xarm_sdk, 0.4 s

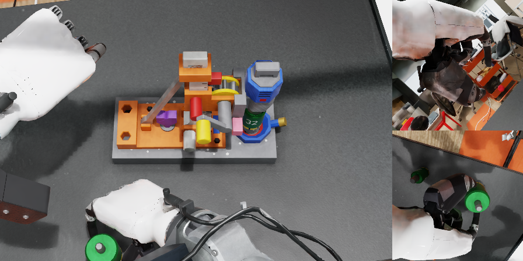R 242 132 63, -25 44 -86, 88 47 -1, 40, tips 11 76 185, 0 132 184, -11 82 116, -28 85 117, -46 87 119. L 429 138 203, 56 -3 -83, -40 86 -30, 42, tips 6 -73 186, -4 -133 182, -16 -83 118, -33 -83 117, -51 -87 118. Camera 94 36 769, 39 -5 -92, -14 -99 0
right.set_servo_cartesian([242.1, 131.6, 62.7, -179.3, -30.1, 118.0])
right.set_gripper_position(362)
right.move_thumb(10.6, 75.9, 184.6)
right.move_index(-0.3, 132.2, 183.8)
right.move_middle(-10.7, 82.4, 116.3)
right.move_ring(-28.1, 84.8, 117.1)
right.move_little(-46.0, 87.2, 119.0)
left.set_servo_cartesian([428.9, 138.1, 202.7, -159.8, 28.0, -145.4])
left.set_gripper_position(365)
left.move_thumb(5.8, -72.8, 185.8)
left.move_index(-4.0, -132.8, 181.6)
left.move_middle(-15.6, -83.2, 117.6)
left.move_ring(-33.0, -83.3, 116.8)
left.move_little(-50.8, -87.1, 118.0)

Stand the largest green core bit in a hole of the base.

right.set_servo_cartesian([245.6, 128.3, 80.0, -180.2, -37.4, 115.6])
right.set_gripper_position(0)
left.set_gripper_position(399)
left.move_thumb(5.8, -73.0, 185.8)
left.move_index(-4.0, -132.4, 181.6)
